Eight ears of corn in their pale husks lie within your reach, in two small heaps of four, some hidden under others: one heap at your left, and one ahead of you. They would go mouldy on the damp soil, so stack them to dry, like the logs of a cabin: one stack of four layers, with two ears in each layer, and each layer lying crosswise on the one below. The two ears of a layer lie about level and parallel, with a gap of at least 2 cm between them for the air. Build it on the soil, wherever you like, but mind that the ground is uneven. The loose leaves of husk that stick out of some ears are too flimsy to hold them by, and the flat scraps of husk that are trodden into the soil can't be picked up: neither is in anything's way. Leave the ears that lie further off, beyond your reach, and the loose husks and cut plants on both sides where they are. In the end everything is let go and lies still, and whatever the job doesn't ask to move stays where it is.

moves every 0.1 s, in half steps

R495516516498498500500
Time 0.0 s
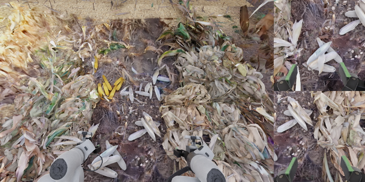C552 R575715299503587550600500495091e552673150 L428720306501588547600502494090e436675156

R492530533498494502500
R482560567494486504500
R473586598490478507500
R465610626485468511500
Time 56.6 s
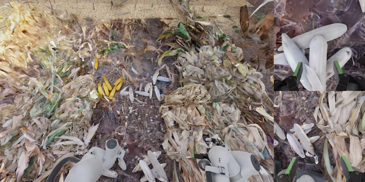C552 R605744295464590526593536503091e551649193 L454805305493600497538500408070e441650238

hold
hold
hold
L494518498
L488536497
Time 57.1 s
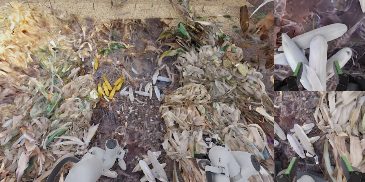C552 R605744295464590526593537503091e551649193 L454806305493600498539501408070e441650239

L484562493
L480584493498500498500
L482590495
L484590499
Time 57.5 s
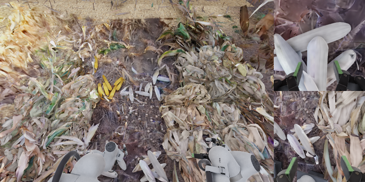C552 R605744295464590526593537503091e551649193 L452815303494600498538501407070e444654248

L490578503
L494568506
L499554512
L501544514
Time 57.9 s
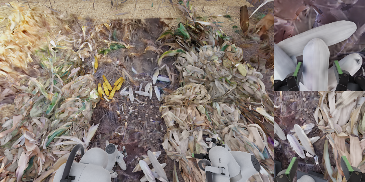C552 R605744295464590526593536503091e551649193 L450824302493600498538500407070e447658257

L503530514
L505518512
L496510504500500498500
L488506499500502498500
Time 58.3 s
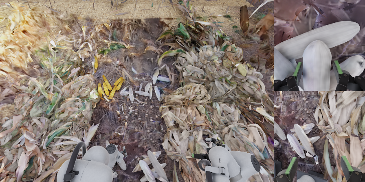C552 R605744295464590526593536504091e551649193 L450826303493600498537500407070e448660260

L473504487498504498500
L460504474498508498500
L456504470498508498500
L456500468500508498500
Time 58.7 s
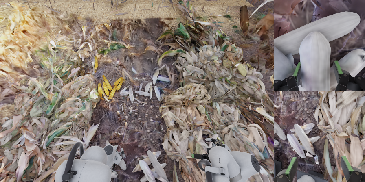C552 R605744295464589526593536504091e551649193 L445827300493600497534500406070e447660261

L471498478
L483498483
L493498488
L495496490
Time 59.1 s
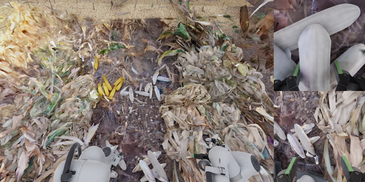C552 R605744295464589526593536504091e551649193 L443827299494600498532500405070e445660261

L495496490
L495496490
L495496490
L498496492
L500496494
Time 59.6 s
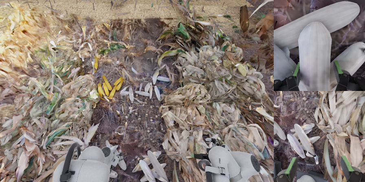C552 R605744295464589526593536504091e551649193 L442827298494600498532500405070e445660261

L504496496
L504498498
L504498500
hold
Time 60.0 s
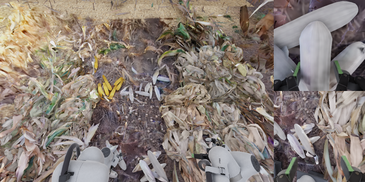C552 R605744295464589526593536504091e551649193 L442827297494600498532500405070e444660260

hold
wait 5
L500500502498500502460
L500502504498500502460
L500502502498500502460
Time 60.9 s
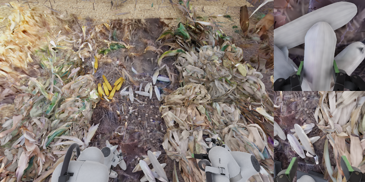C552 R605744295464589526593536504091e551649193 L442827297494600497532499405061e444660260

L500502502500500502460
L500502502500500500460
L500502502500500500460
L500484502
